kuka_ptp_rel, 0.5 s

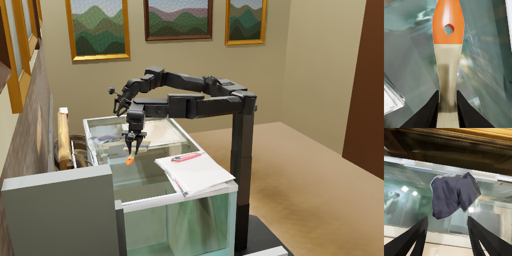R joints -102 8 93 -69 -95 -52 61, 746 -8 144, 59 6 -81, 15 -99 3, 53. L joints 99 -24 -99 36 113 80 -68, 741 357 71, 15 9 -98, 92 -37 10, 24. Torso joints 13. Base. Camera 1011 1805 714, -33 -88 -34, -94 35 0

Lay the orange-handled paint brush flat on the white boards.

R: GRIP(53.6)
L: PTP_REL {A1 0.75, A2 -6.26, A3 0.54, A4 8.99, A5 -0.02, A6 0.48, A7 1.48}
L: GRIP(0.0)
SET_base({forward 0.0, left -0.1, turn_left -0.31})
